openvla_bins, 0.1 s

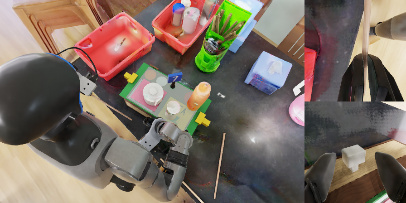R -9 93 766, -38 3 92, -72 -64 -28, 47. L -250 -32 774, 29 45 84, -53 81 -25, 5. Camera 809, -1 -35 -94

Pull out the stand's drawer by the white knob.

126 128 132 128 128 128 146 128 128 128 128 128 128 0
